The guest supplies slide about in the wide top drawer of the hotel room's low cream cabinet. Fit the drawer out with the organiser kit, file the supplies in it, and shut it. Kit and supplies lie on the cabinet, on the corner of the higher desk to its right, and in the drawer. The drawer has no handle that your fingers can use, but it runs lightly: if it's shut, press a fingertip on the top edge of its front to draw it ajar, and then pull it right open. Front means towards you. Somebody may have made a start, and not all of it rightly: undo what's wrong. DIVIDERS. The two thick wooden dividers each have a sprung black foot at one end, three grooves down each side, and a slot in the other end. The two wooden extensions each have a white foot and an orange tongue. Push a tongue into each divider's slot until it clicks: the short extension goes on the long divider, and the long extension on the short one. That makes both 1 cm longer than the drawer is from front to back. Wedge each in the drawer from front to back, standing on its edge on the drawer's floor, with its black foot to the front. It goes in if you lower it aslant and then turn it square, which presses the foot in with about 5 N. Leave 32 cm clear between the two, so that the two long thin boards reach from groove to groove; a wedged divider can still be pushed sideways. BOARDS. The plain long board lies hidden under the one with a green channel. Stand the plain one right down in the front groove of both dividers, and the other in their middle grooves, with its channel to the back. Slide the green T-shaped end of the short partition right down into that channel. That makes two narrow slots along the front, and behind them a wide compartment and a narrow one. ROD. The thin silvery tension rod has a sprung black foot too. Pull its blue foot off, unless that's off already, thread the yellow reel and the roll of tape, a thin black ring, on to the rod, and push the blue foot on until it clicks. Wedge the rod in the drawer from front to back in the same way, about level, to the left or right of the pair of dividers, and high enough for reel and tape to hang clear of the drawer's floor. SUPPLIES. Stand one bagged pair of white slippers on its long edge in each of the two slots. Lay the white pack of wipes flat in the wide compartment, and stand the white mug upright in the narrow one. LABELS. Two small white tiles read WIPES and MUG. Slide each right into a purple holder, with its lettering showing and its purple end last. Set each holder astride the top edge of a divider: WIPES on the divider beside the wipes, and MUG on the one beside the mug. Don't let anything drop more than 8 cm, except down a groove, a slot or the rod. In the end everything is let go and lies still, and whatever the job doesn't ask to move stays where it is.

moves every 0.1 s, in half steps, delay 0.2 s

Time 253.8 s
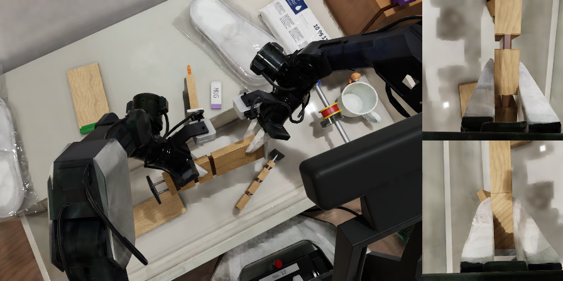C579 R521682280450565442464545582018 L497683268557581483539455420018

L499496497
L499496497
L501496498
L501496498
L499496497
L501496498
L501496498
L499496497
L499496497
L501496498
L501496498
L499496497
L499496497
L501496498
L501494498
L499494497
L498496499
L500496500
L501496498
L500496500
L500496500
L500496500498500499522
L500496500500500500522
L500496500500500500517
R496494500 L500498496
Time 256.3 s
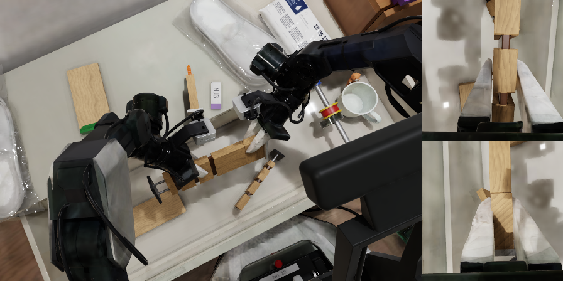C579 R522683280452566442465546582018 L497683268557581483539456420037

R494488504 L500500496
R495490502 L502500496
R497492503 L502500496
R497492503 L499496497494506508500
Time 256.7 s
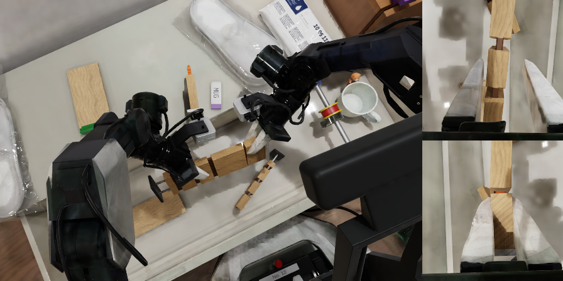C579 R522683279452566442465546581018 L497683268557581483539456419039

R497492503 L496490498489510515500
R497494503 L504496502491512516500
R497494503 L510510497491512518500
R497494503 L511512494491508511500
